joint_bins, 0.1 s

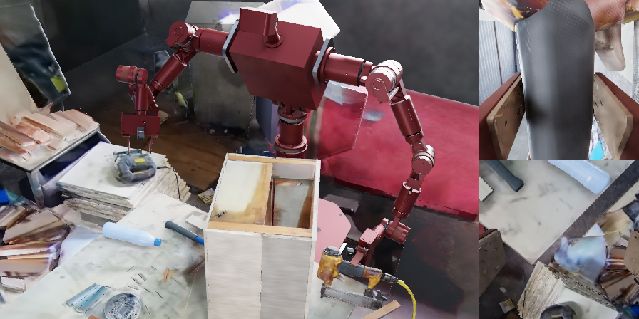R joints 157 -59 -86 -116 40 132 -24, 331 -416 309, 25 2 -97, 61 -78 15, 74. L joints 48 58 -6 -41 99 82 -85, 359 460 122, 99 -9 7, 6 -7 -100, 40. Camera 1680 739 1450, -73 -39 -56, -47 88 0

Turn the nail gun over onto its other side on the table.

128 128 128 128 128 128 128 255 128 128 128 128 128 128 128 0
